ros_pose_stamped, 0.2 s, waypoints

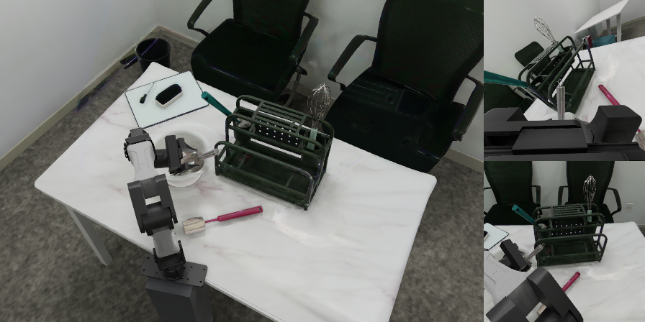R 305 5 178, 50 -81 -30, -82 -34 -45, 46. Camera -473 -314 1302, 58 12 -81, 21 -98 0
pose: {position: {x: 0.3052, y: 0.0049, z: 0.1777}, orientation: {x: 0.586, y: -0.554, z: 0.571, w: 0.153}}
gripper: {position: 0.0458}

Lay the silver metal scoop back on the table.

pose: {position: {x: 0.3099, y: 0.0067, z: 0.1839}, orientation: {x: 0.575, y: -0.557, z: 0.582, w: 0.143}}
